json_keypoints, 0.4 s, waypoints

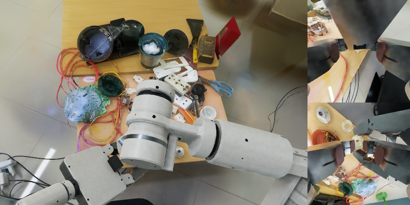R 403 -132 44, 0 -1 -100, -56 83 -1, 36. L 404 -138 31, 40 -68 -62, -87 -50 0, 59. Base. Camera 235 -67 813, 42 -15 -90, -10 -99 12
{"right": {"points": [403.3, -131.2, 163.5, 419.2, -155.4, 43.7, 387.6, -108.8, 43.3]}, "left": {"points": [356.2, -56.0, 104.3, 369.4, -157.6, 30.4, 437.9, -118.1, 30.6]}, "base": [0.0, 0.0, 0.000]}

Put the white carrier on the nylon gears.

{"right": {"points": [425.9, -171.2, 188.5, 454.1, -212.7, 68.8, 398.3, -130.9, 68.2]}, "left": {"points": [356.2, -56.2, 104.4, 369.5, -157.7, 30.5, 437.7, -118.4, 30.8]}, "base": [0.0, 0.0, 0.001]}
